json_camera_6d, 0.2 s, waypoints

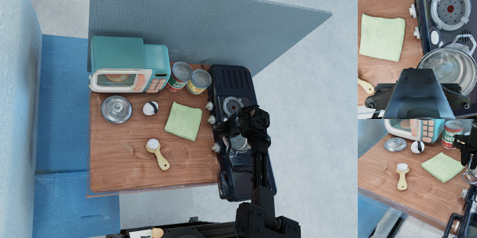R 134 40 754, -30 28 91, 95 15 27, 10. Camera 752, 33 -31 -89
{"arm": {"position": [0.134, 0.040, 0.754], "rotation": [0.061, -0.947, 0.315, 0.951, 0.151, 0.271], "gripper": 0.010}}

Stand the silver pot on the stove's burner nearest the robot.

{"arm": {"position": [0.155, 0.044, 0.769], "rotation": [0.060, -0.943, 0.327, 0.949, 0.155, 0.274], "gripper": 0.000}}
